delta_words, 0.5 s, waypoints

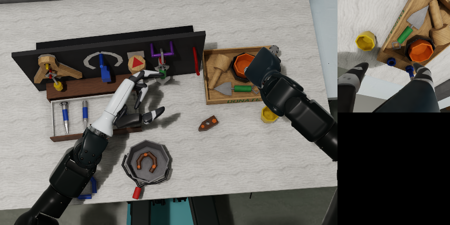R 240 1092 430, 21 96 18, -57 -3 82, 76, tips -4 42 201, 3 130 200, -12 80 139, -35 88 135, -57 99 133. L -16 983 363, 99 -15 0, -2 -12 99, 72, tips -18 60 173, -8 181 172, 5 111 123, 28 117 119, 51 127 115. Camera 1231, 0 95 30, 100 0 0

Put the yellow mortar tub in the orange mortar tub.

R right 36 down 45 near 58 tipnear 2 ccw 3 tipright 1 close 1t500500500i500500500r500500500 L right 0 tipaway 0 open 6t500500500i500500500
